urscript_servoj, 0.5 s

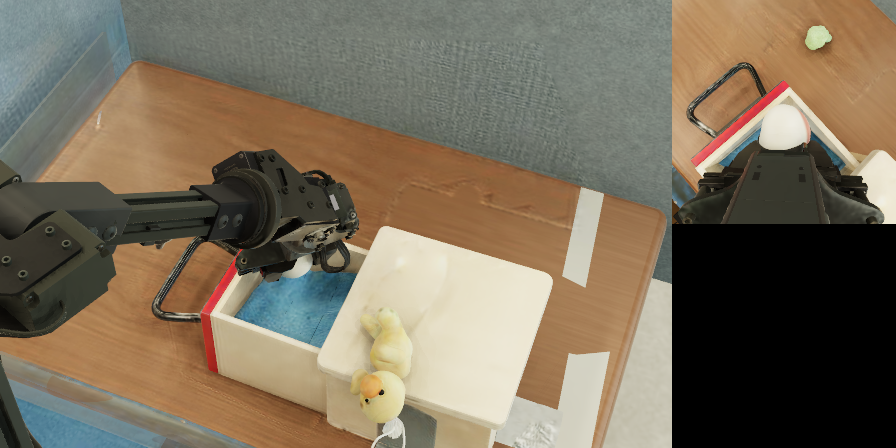R joints -16 1 37 36 43 -91, 297 -18 105, 30 31 -90, 78 -63 4, 30. Camera -190 -299 800, 58 29 -76, 44 -90 0
servoj([-0.2779, 0.0200, 0.6466, 0.6231, 0.7510, -1.5900])
rq_move(103)

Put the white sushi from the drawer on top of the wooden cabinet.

servoj([-0.2878, 0.0044, 0.6557, 0.6290, 0.7454, -1.5880])
rq_move(139)
